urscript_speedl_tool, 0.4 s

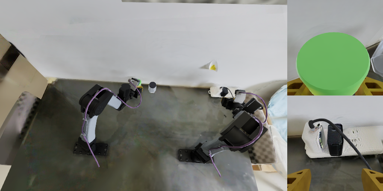R 557 828 425, 10 54 84, 99 1 -12, 56. L -38 886 561, 51 35 79, 84 -1 -54, 42. Camera 930, 0 88 48, 100 0 0

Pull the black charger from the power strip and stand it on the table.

speedl(in_tool([-0.026, 0.001, 0.097, 0.02, 0.00, -0.01]), a=5) # right
rq_move(150) # right
speedl(in_tool([-0.002, 0.000, -0.048, 0.00, -0.01, 0.00]), a=5) # left
rq_move(64) # left
